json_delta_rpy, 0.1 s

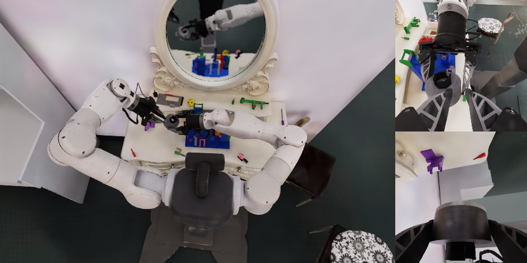R 373 164 249, 10 93 -35, -98 15 12, 72. L 345 201 311, -6 -68 -73, -100 5 5, 19. Camera -199 12 1242, 47 2 -88, 6 -100 1

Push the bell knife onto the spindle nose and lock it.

{"right": {"position": {"x": -0.5, "y": -2.9, "z": 4.1}, "rotation": {"roll": 0.7, "pitch": -0.1, "yaw": 0.3}, "grip": 0.37}, "left": {"position": {"x": 0.0, "y": -2.0, "z": 0.4}, "rotation": {"roll": -0.9, "pitch": 0.4, "yaw": 0.3}, "grip": 0.22}}
